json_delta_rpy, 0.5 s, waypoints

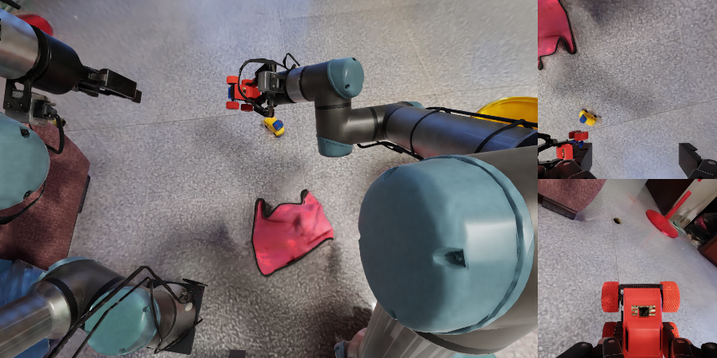R 582 147 337, 36 75 -55, 83 1 56, 38. L 391 353 520, 44 -5 -90, 11 99 -1, 87. Camera 73 -2 876, 42 11 -90, 12 -99 -6

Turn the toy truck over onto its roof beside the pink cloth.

{"right": {"position": {"x": -0.1, "y": 0.0, "z": 0.4}, "grip": 0.00}, "left": {"position": {"x": 96.6, "y": -94.2, "z": -59.3}, "rotation": {"roll": -5.3, "pitch": -7.9, "yaw": -36.0}}}
